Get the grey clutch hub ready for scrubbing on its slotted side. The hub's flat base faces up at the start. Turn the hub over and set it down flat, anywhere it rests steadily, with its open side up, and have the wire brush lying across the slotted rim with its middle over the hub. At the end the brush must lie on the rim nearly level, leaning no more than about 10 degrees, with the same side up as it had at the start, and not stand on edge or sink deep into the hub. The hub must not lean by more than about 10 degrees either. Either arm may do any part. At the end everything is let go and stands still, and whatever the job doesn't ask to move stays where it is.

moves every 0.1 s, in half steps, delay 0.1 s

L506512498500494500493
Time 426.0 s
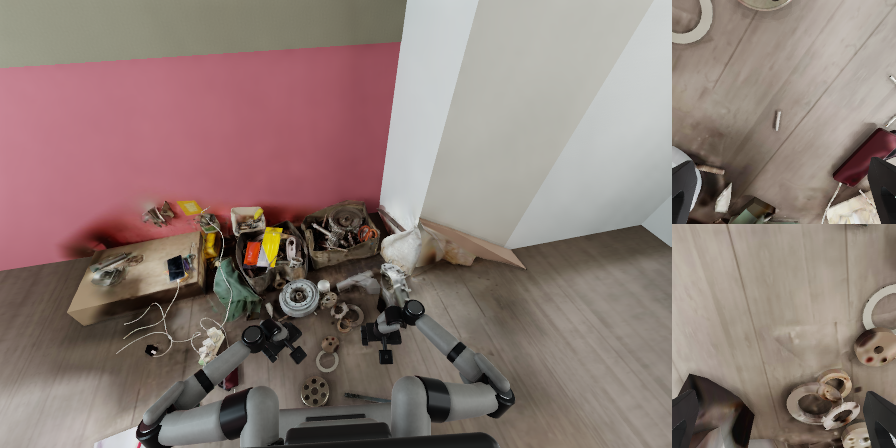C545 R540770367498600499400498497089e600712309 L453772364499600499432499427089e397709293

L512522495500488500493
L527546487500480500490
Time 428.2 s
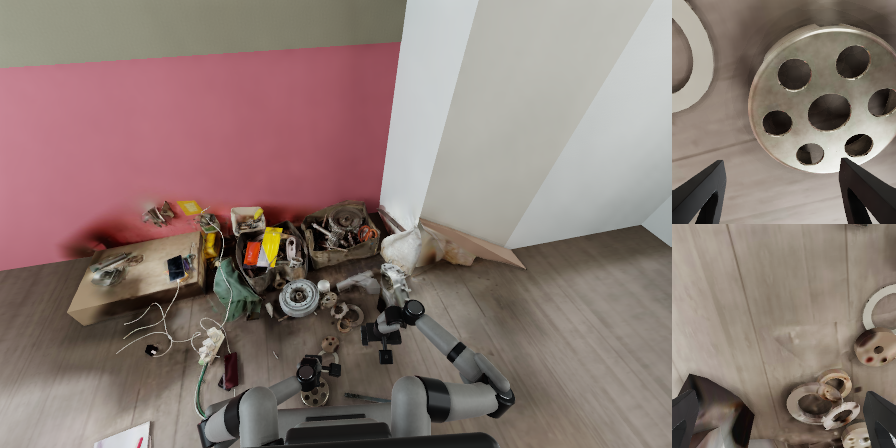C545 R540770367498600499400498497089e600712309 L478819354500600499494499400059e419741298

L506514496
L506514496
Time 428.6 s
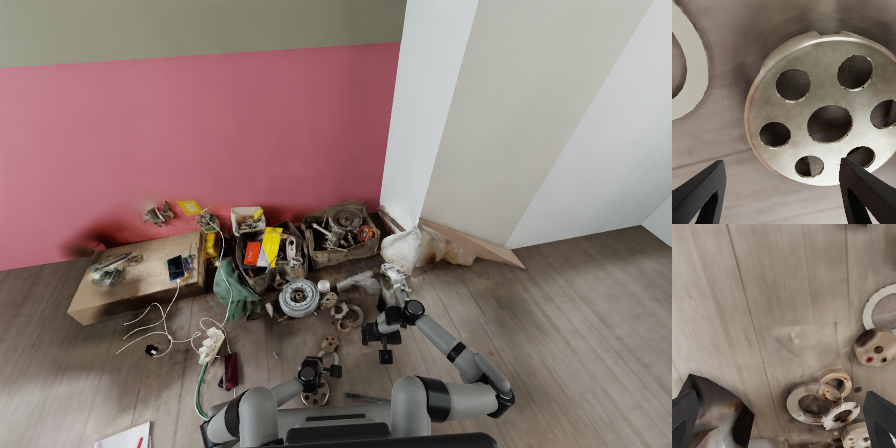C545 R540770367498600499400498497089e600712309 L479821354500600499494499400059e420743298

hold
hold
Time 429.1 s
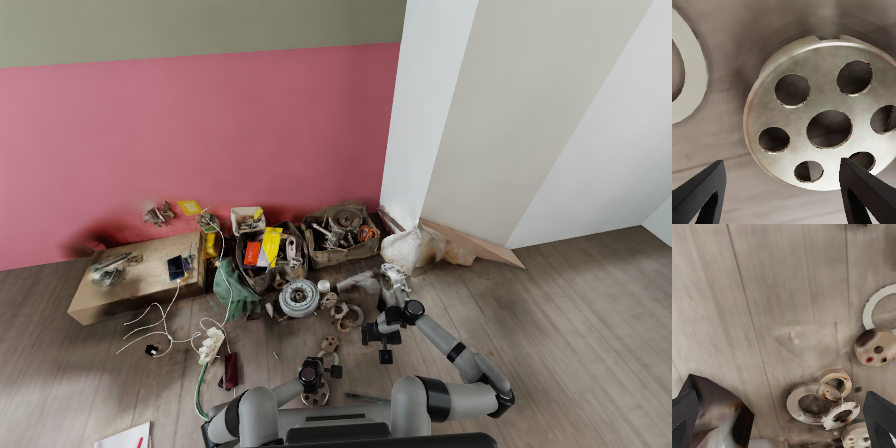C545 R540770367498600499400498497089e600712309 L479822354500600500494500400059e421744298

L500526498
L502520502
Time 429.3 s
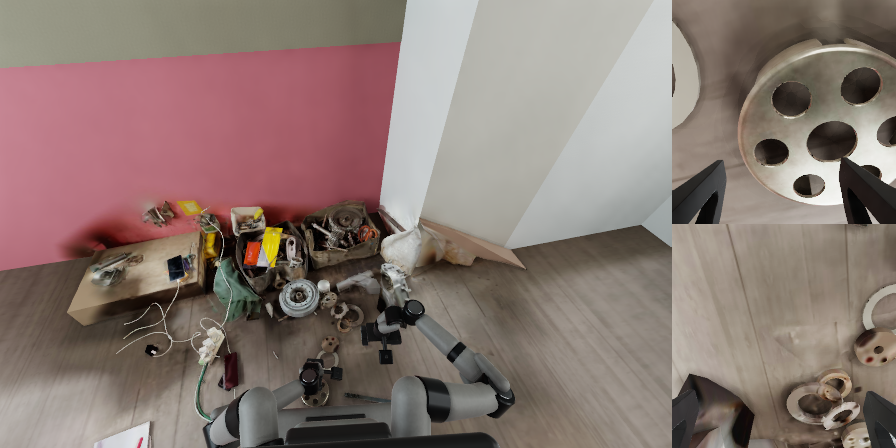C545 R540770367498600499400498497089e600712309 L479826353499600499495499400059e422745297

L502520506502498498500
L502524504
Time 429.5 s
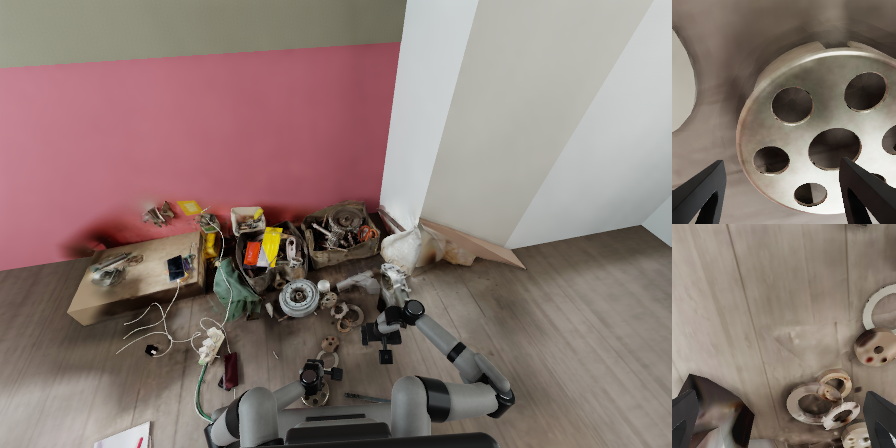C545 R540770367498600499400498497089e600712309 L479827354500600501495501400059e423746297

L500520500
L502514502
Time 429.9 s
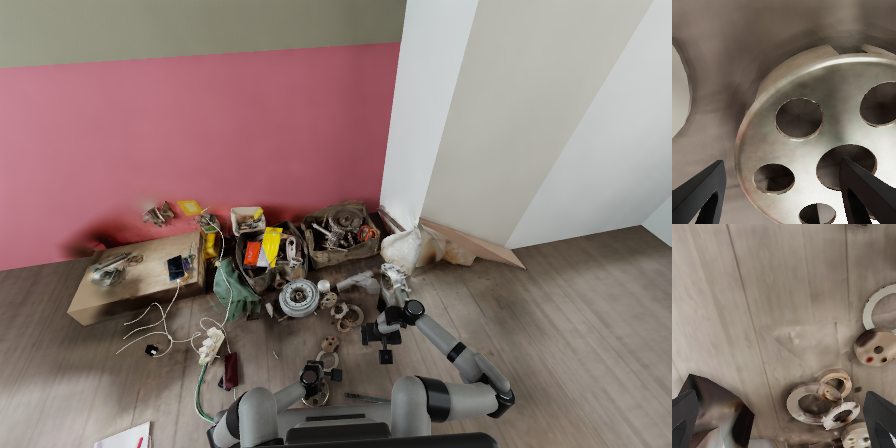C545 R540770367498600499400498497089e600712309 L479831354500600501495501400059e424747296

L502514500
L500514502
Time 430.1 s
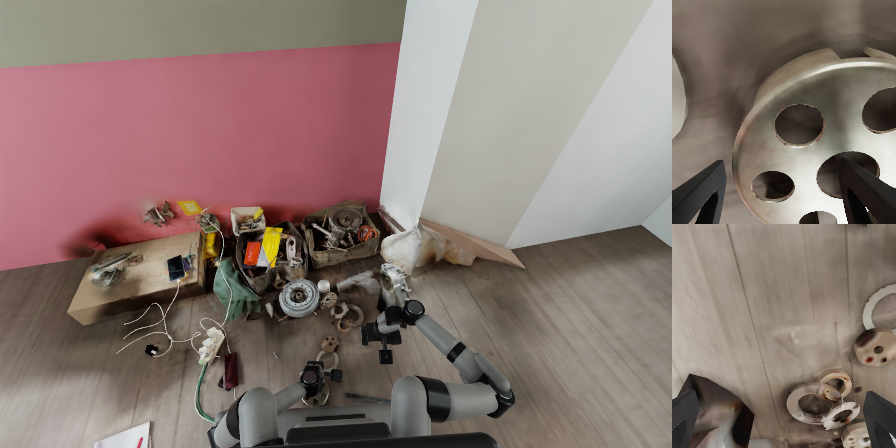C545 R540770367498600499400498497089e600712309 L479832354499600501495501400059e425748296

L502508502
hold
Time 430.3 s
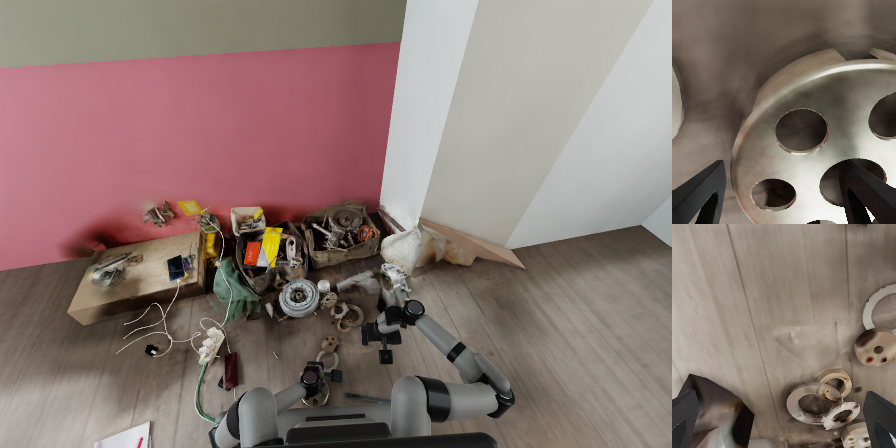C545 R540770367498600499400498497089e600712309 L479833354499600501495501400059e425748296

hold
hold
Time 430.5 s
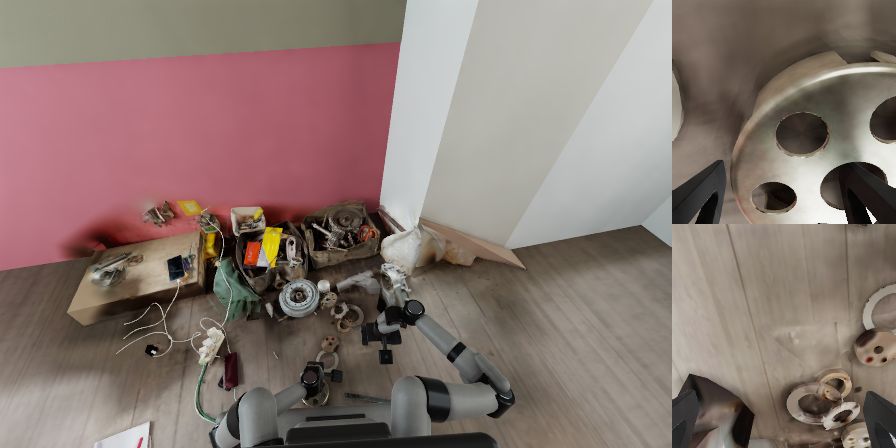C545 R540770367498600499400498497089e600712309 L479833354500600501495501400059e425749296

hold
hold
hold
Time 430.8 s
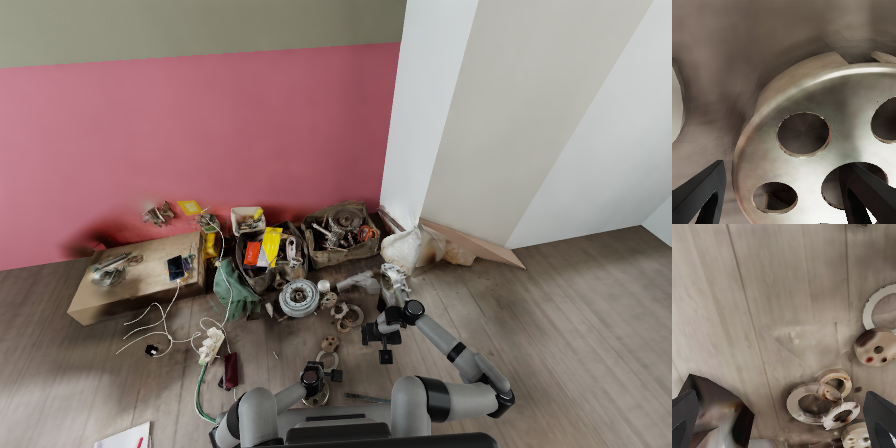C545 R540770367498600499400498497089e600712309 L479833354500600501495501400059e425749296

hold
L500500500500498500471
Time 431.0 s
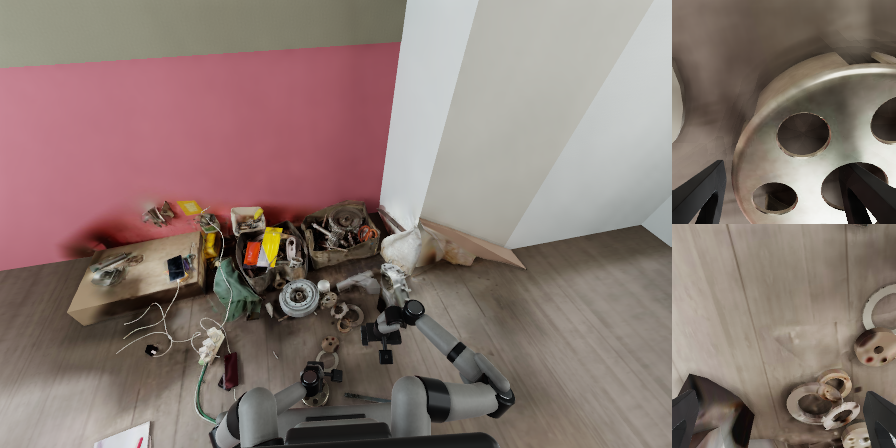C545 R540770367498600499400498497089e600712309 L479833354500600501495501400059e425749296

L500500500500498500471
L498500500500500500484
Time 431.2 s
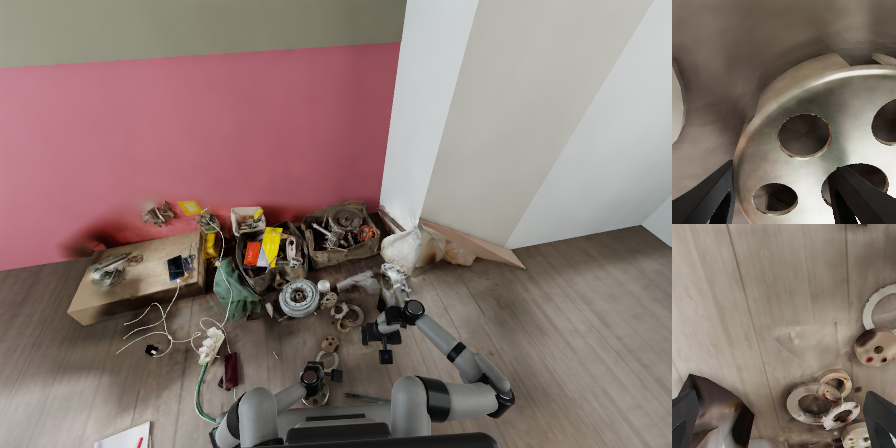C545 R540770367498600499400498497089e600712309 L479833354500600501496501400047e425749296

L500500500500500500484
L498500500500500502484
R498502498498502504495 L498486500
R494504498496504508495 L500470500
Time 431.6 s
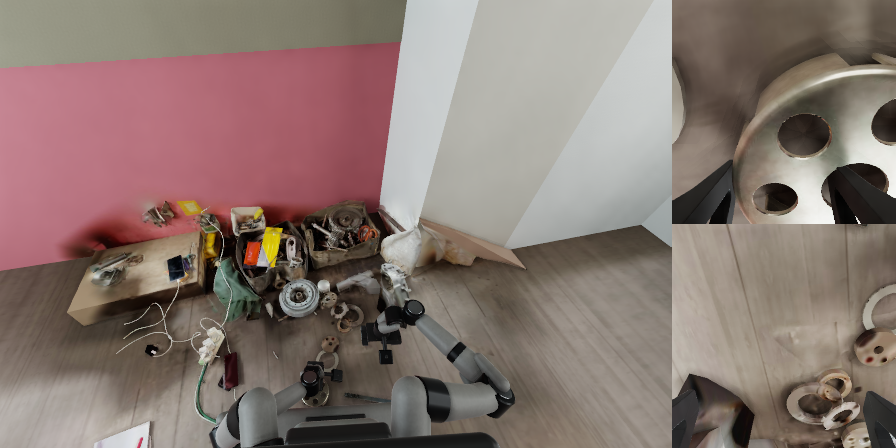C545 R539770367498600499400498497088e600712309 L479833354500600501496501400047e425748296

R486508495491508520492 L504446504502502492490
R484512495487514527495e504484498 L505428516507504486490
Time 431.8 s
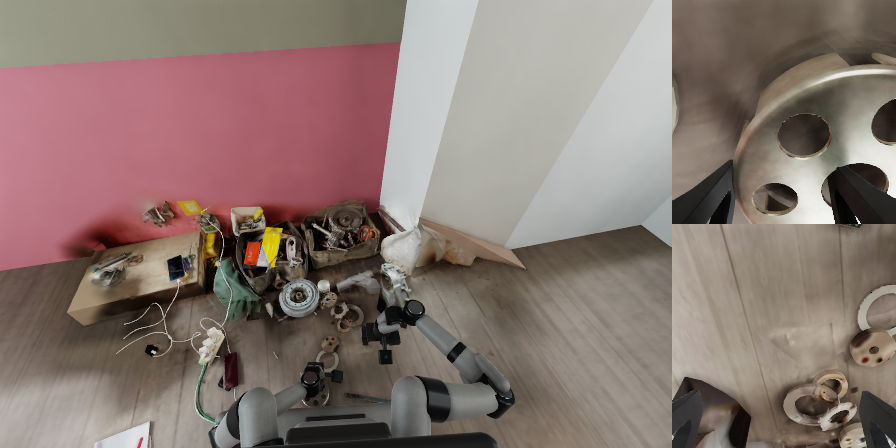C545 R538771367494600498400494498083e600712309 L480831353501600500496500400047e424748295

R482516491483514529493e504484498 L505432524511508477490
R486514491483514527496 L509444524513512471490
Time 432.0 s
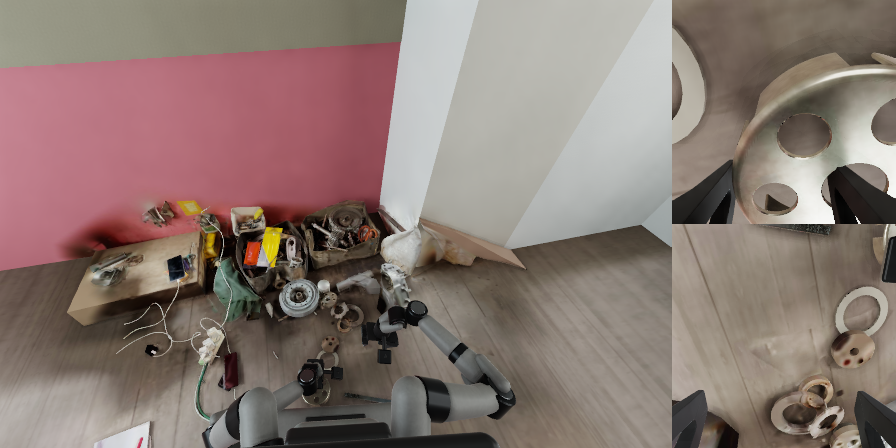C545 R536773366483598492401483504079e601712308 L481824354508600502494503400047e420745294

R480508497484516531493 L509452520516512469490
R478510493484516533495 L516460507512512467490
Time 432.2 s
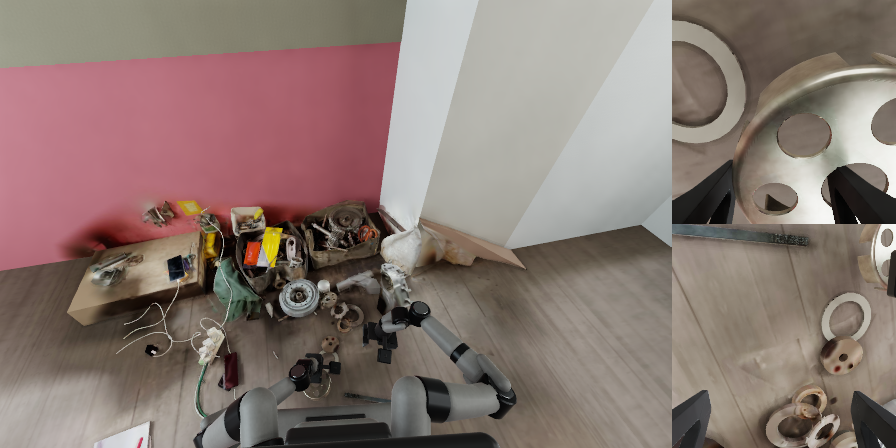C545 R534773366473596488404474510075e601711308 L482818358519598507491509401047e417744292

R481518489482516533492 L518456511512512465490
R479516489482514533495 L515454515514512465490
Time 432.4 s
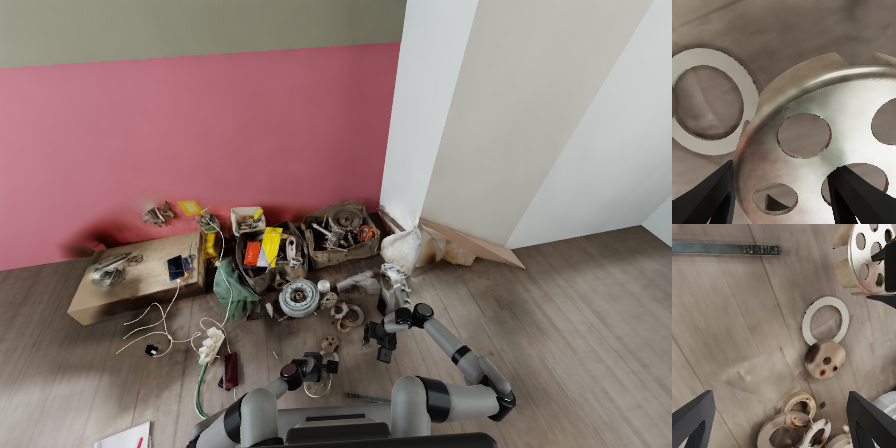C545 R532775365459590484410462519069e601714307 L484814359535593511489515402047e413742288

R478514493482514533493 L517454515514512467490
R474512493482514533495 L519452513514512467490
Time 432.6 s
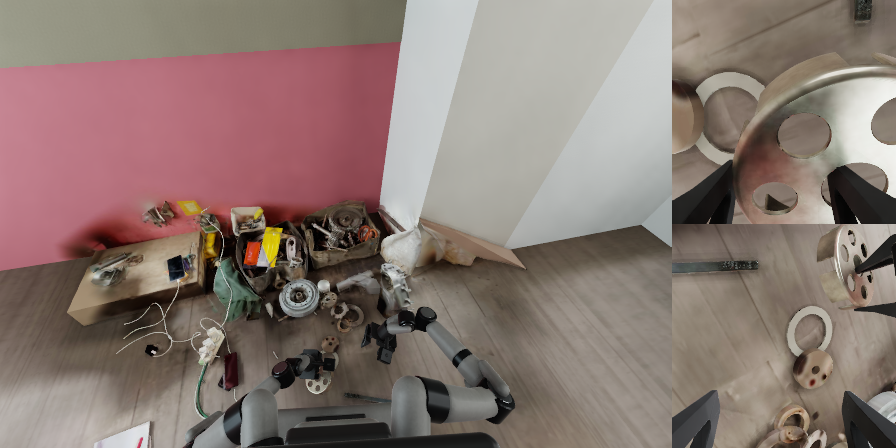C545 R531776364451585481414455524065e600716306 L485810361544589513488520403047e411741286

R476514493482516533493 L521452513514514465490
R476512493484516533495 L519452517516514465490
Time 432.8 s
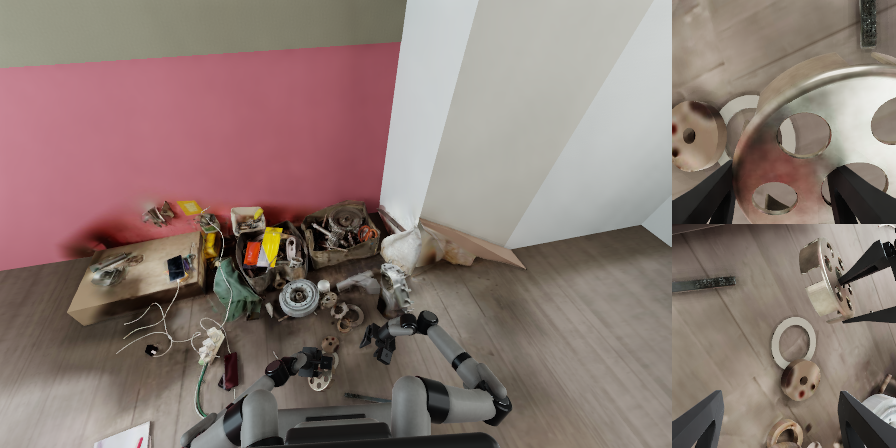C545 R528777363441578479421448531061e600719306 L488806362555582515486526405047e410740284

R476512493482516533493 L515456517514512467490
R476512491482516533495 L513456515514510467490
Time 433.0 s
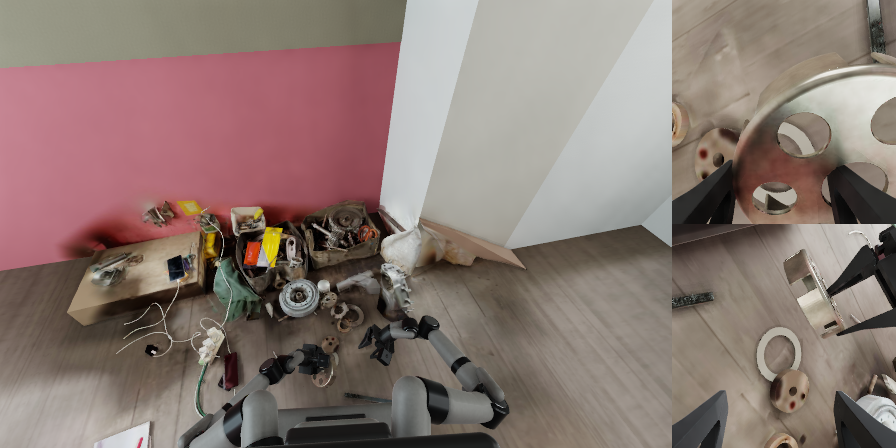C545 R526779363431569478429441539056e599722305 L490801364566573516486533407047e409740284

R476512493482516533493 L517454515514512465490
R476512493484514533495 L519450517514512465490
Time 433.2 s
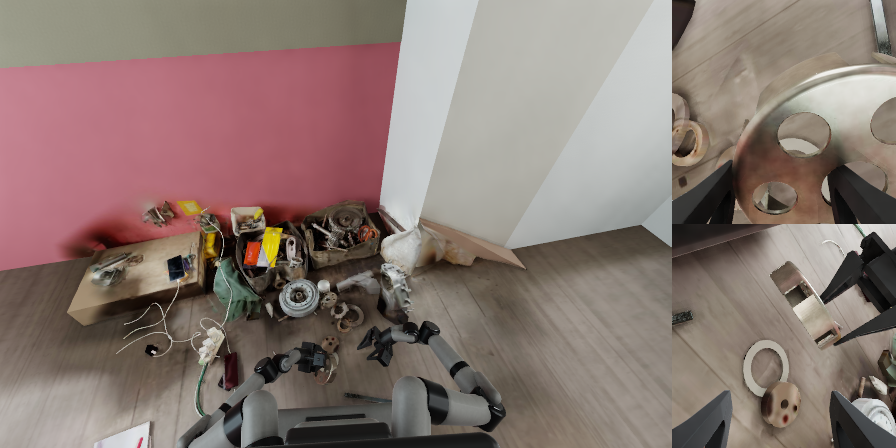C545 R524780362423560478438437546052e598726304 L491797365575564516486539409047e409741283

R476512495484516533493 L523448521514510465490
R476510493482516535495 L523446521516510463490
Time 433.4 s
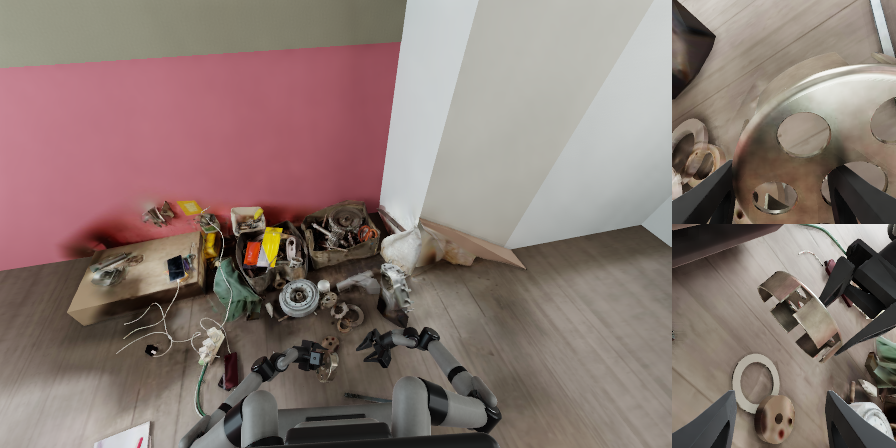C545 R521781361414547480450432554046e595731303 L493793367584551515489545411047e411743284

R478510493482516535493 L523444523516512463490
R476512493482516533495 L521440525516512463490
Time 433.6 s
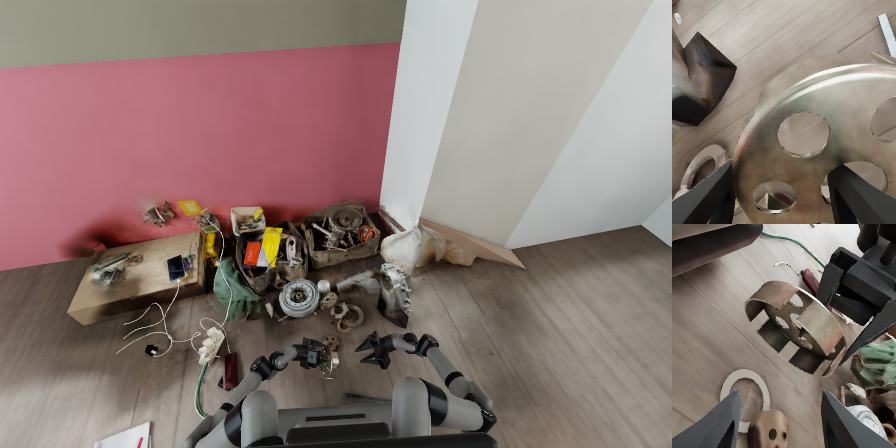C545 R520782361409538482459431559042e594734302 L494789368590542515491549413047e413745285

R474512493484514531493 L519440525516512467490
R478510491485512529495 L519444521516512469490
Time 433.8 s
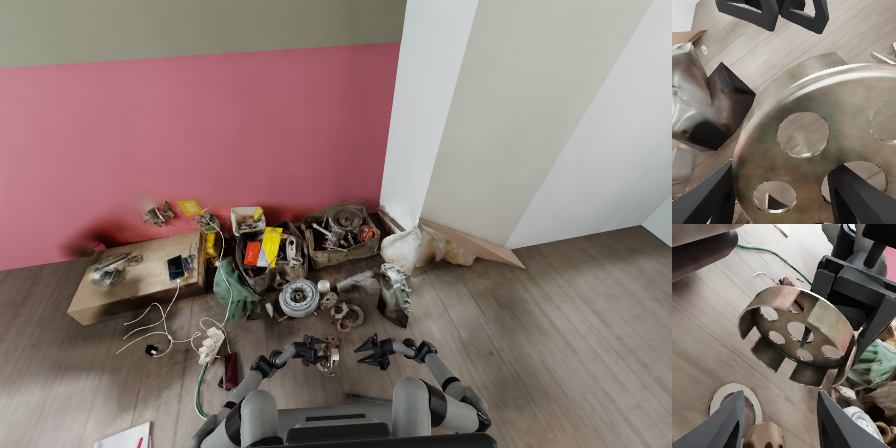C545 R518783361405527485470430565038e591738301 L496785370595530513495553416047e416747287

R482508493489510523500 L517456517513510477490
R486506495491508518500 L513462517511506482490
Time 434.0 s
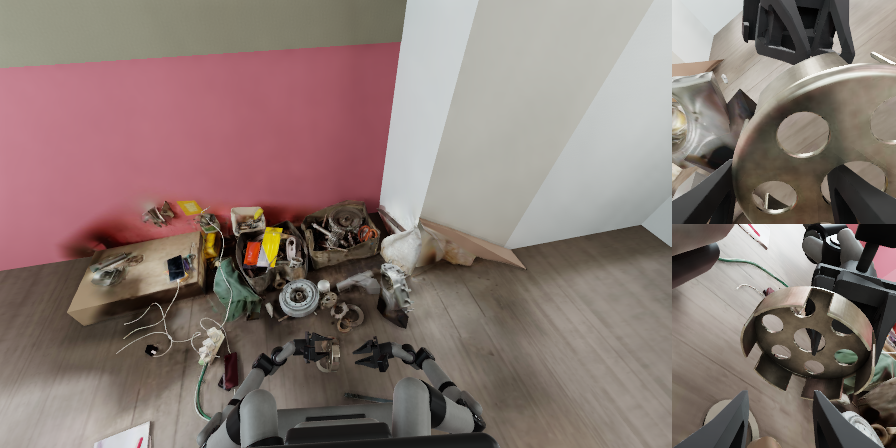C545 R517784360402518488479431569034e589741301 L497781371597520511498557418047e419749289

R488504497491506516500 L509466512509506484490
R490504496493506514500 L509466512509506486490
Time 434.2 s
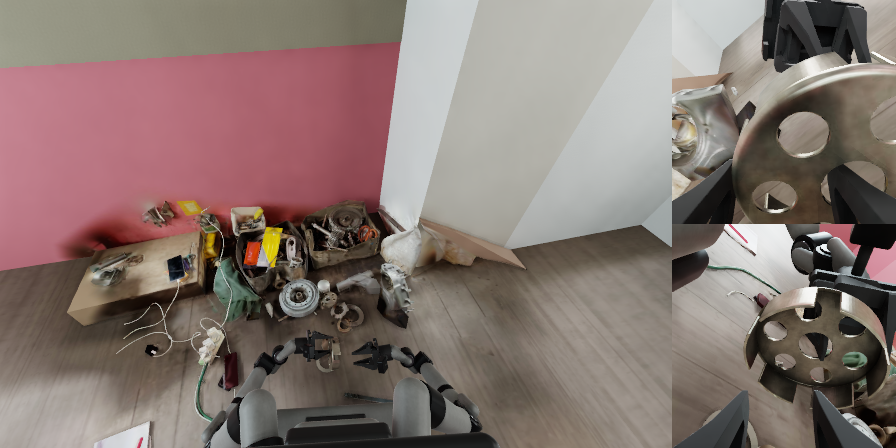C545 R516785360401512490484432572034e587743301 L498779372599514510500559419047e421750291

R490504494493504512500 L510470510509506488490
R492502496495504512500 L508472508509506488490
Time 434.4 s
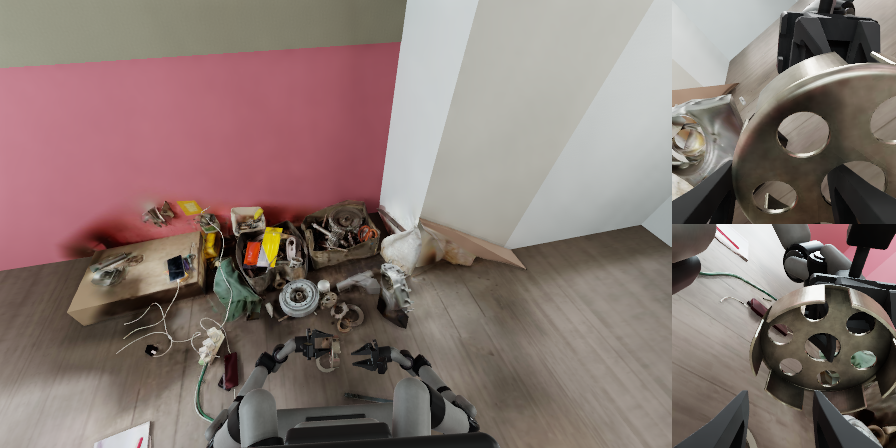C545 R515785360401508491488433573034e586744301 L499778373599509509501560420047e423751292

R494502498496504508500e488516489 L506478506506504492490
R492502498496504508500e489516487 L508478506506504494490
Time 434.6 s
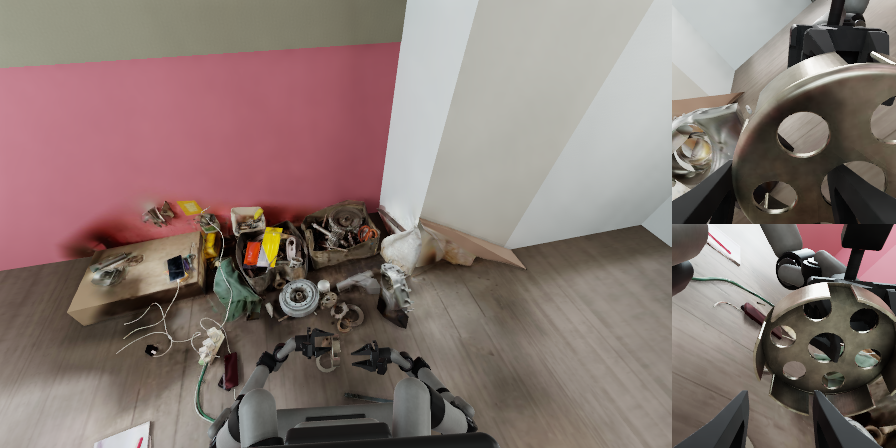C545 R514785359400504493492434574034e585745300 L499776374600506508503561421047e425752294

R494504496496504508500 L508474506506506492490
R494502500496504508500 L508474506506506490490
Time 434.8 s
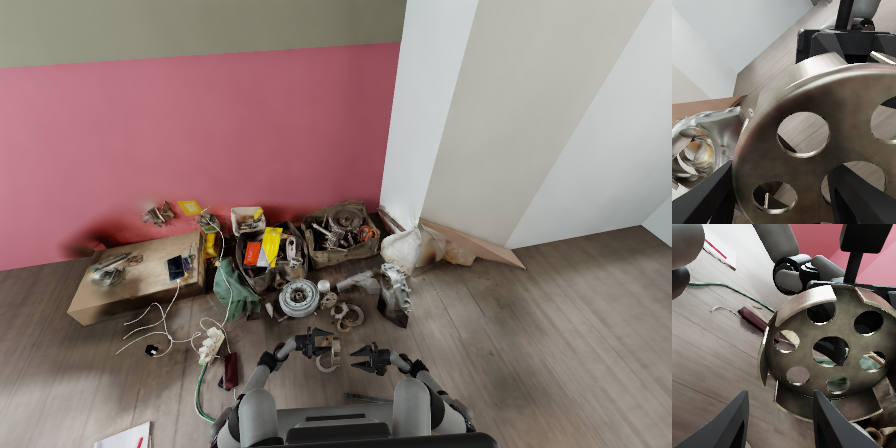C545 R514785359400502494494434575034e584747299 L499776374600504507503562421047e425752294

L506480504506504494490
L508486500
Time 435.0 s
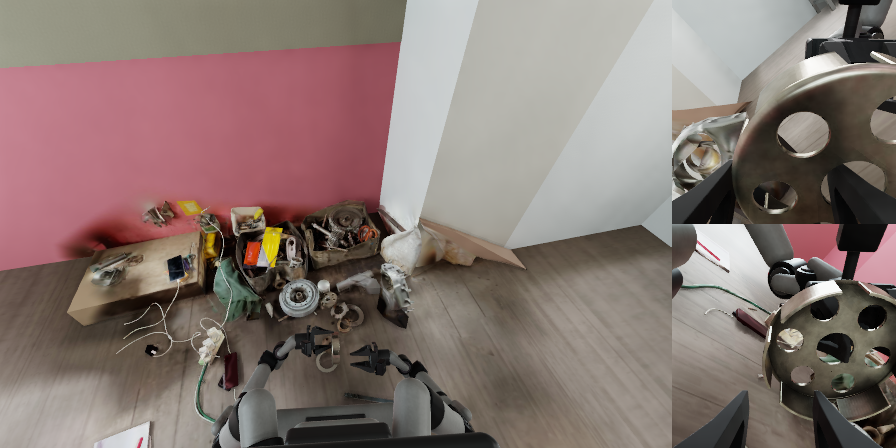C545 R513785359400500495497435576034e583747299 L499774375600501507505562422047e426752296

R498500496 L506488500
L506488500
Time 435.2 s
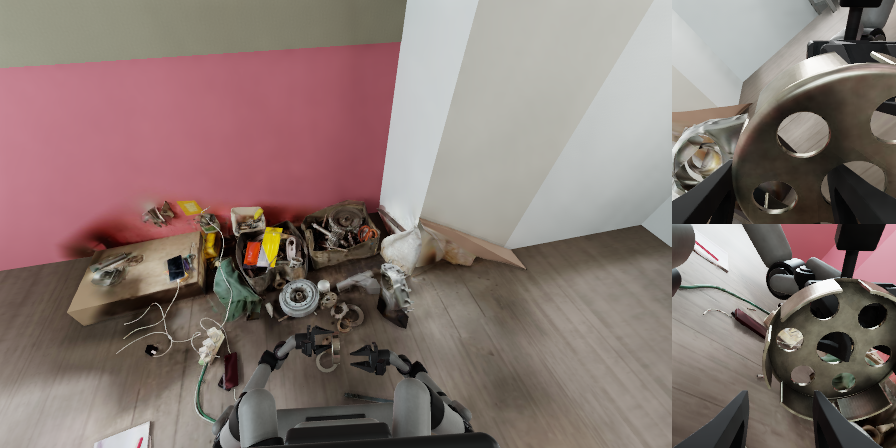C545 R513785359400500496497435576034e583747299 L499774375600500507505563422047e427752296

L504488500
L504490500
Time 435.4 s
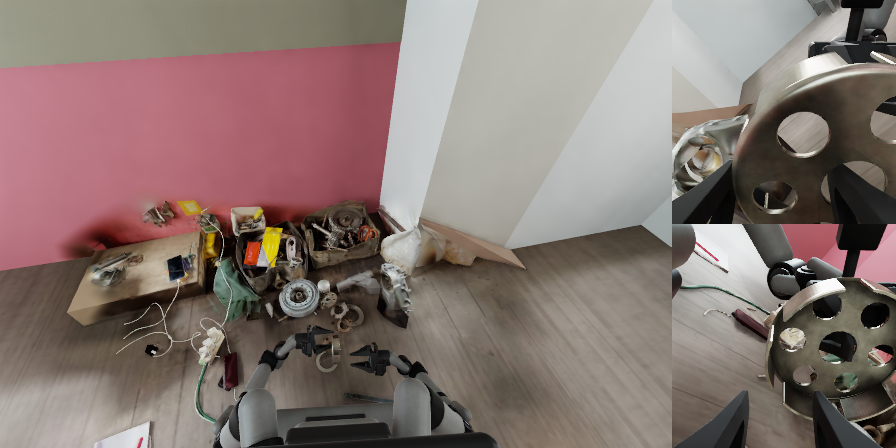C545 R513786359400499496497436576034e583747299 L500774375600501506504563422047e427752296

L504492500
L504494498
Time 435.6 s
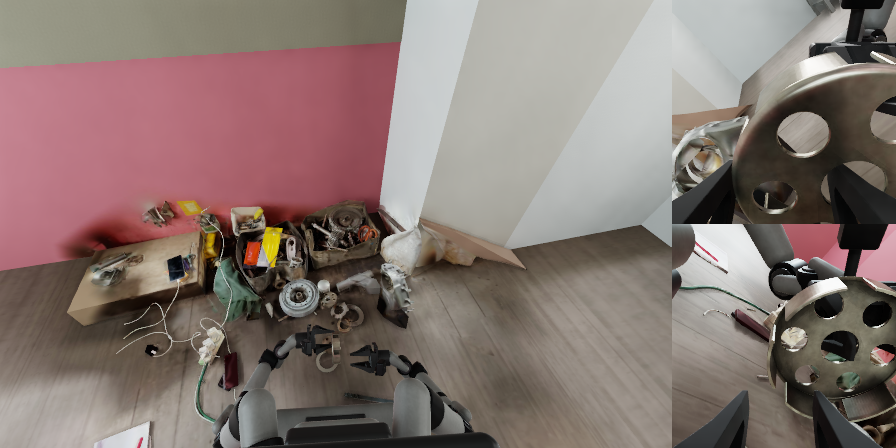C545 R513786359400499496497436576034e583747299 L500773375600501506504563423047e427752296

L502496498
hold
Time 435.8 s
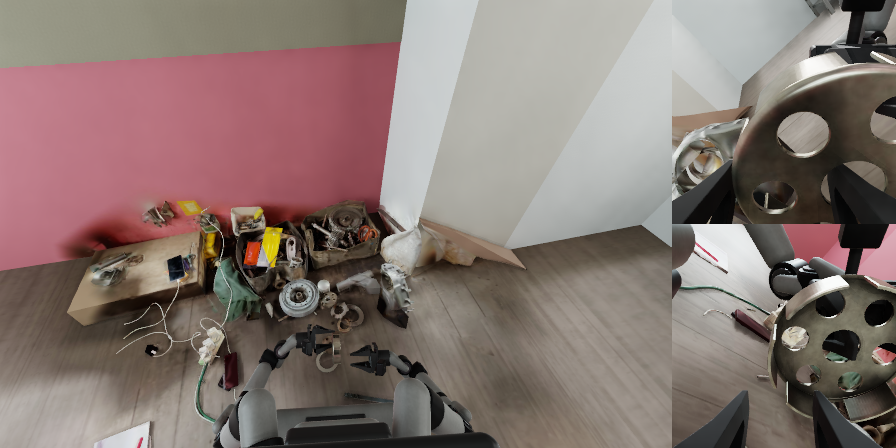C545 R513786359400499496497436576034e583747299 L500773375600500505504564423047e427752296

hold
hold
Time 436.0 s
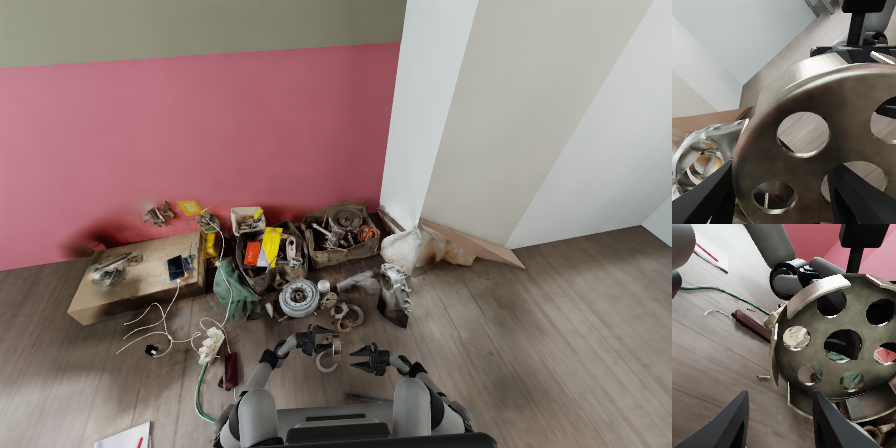C545 R513786359400499496497436577034e583748299 L500773375600500505504564423047e427752296

R490504500502498500494
R480506497502498500494
R464506496
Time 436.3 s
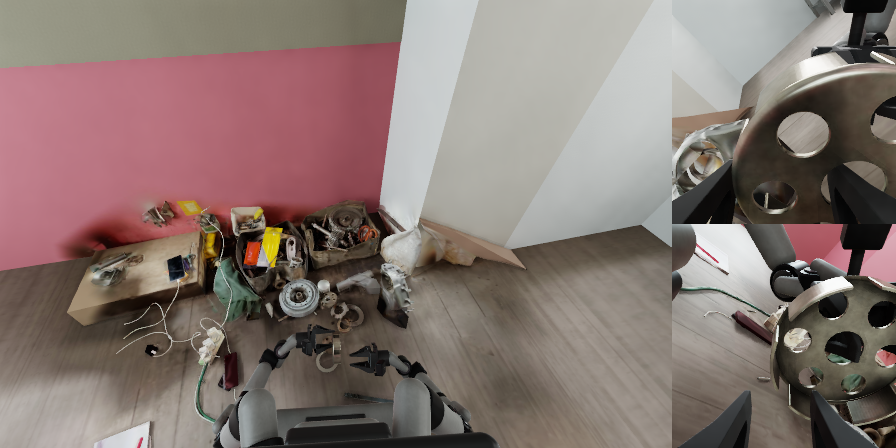C545 R512786359400499495497435576030e582748299 L500773375600500505504564423047e427752296

R462506496500498502500
R468502502
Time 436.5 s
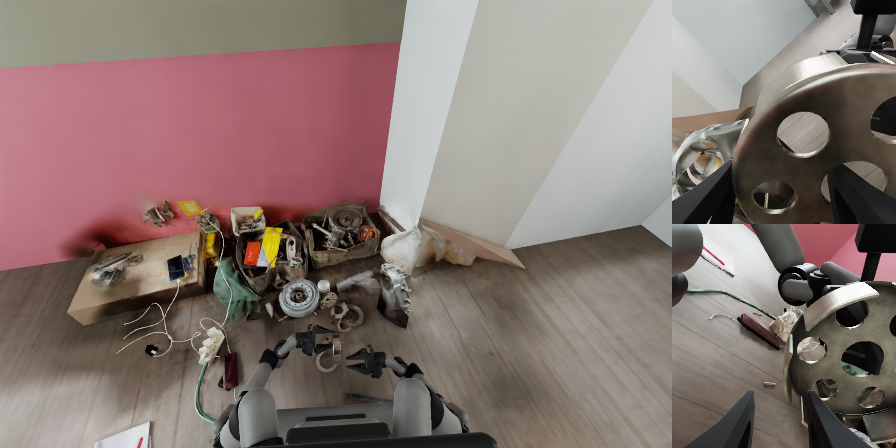C545 R507787357400498493496435576028e580750298 L500773375600500505504564423047e427752296

R482500505
R486500505
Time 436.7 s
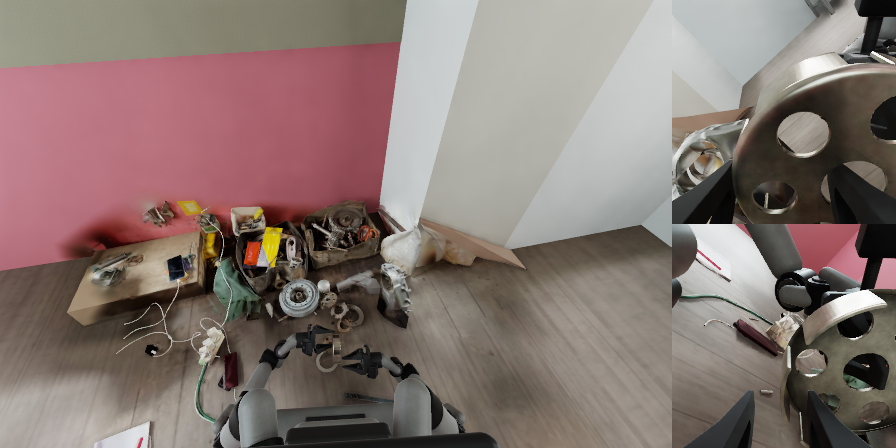C545 R506787357400497493496435576028e579751298 L500773375600500505504564423047e427752296

R484502503
R484498505e484516489
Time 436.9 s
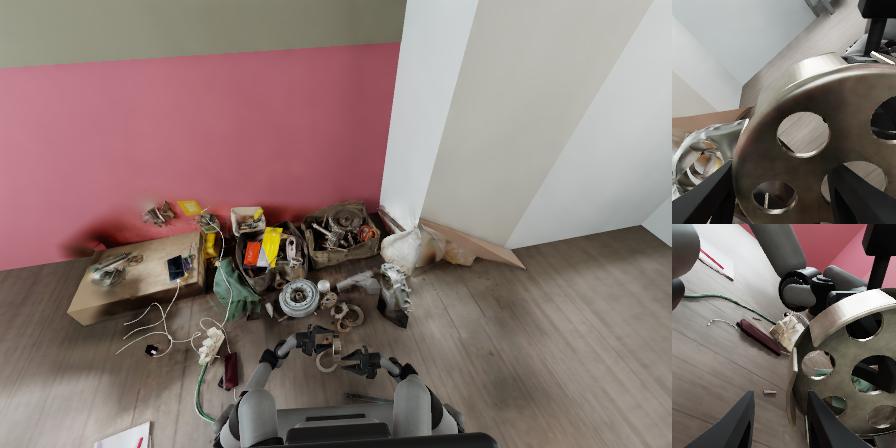C545 R504787356400498492495435576028e579751298 L500773375600500505504564423047e427752296

R488498507e486514489
R488500505
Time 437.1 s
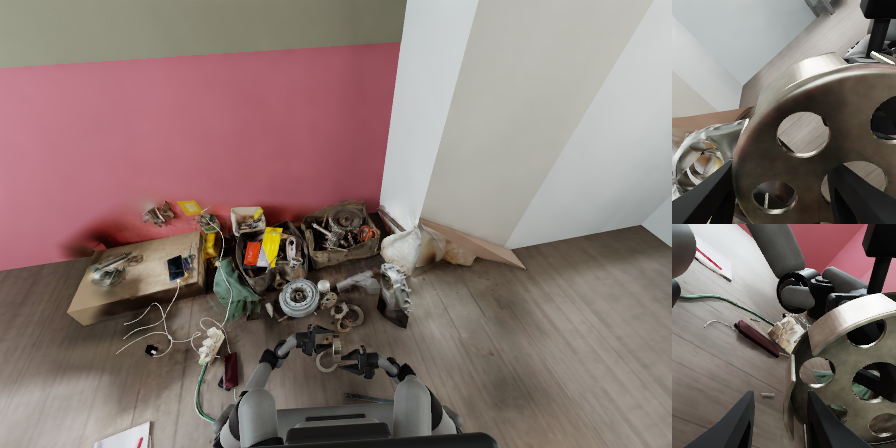C545 R503787357400498493496435576028e578753297 L500773375600500505504564423047e427752296

R488500505
R488498505
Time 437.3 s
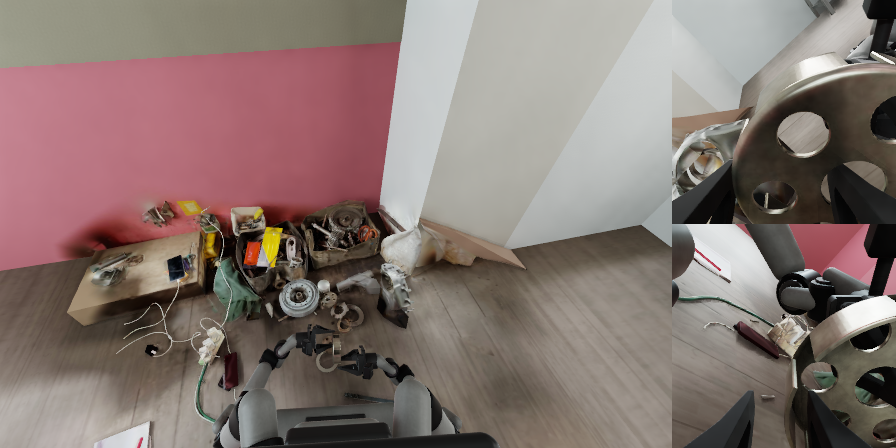C545 R501787356400497492496435576028e577754296 L500773375600500505504564423047e427752296

R494498508
R500500508502502500472
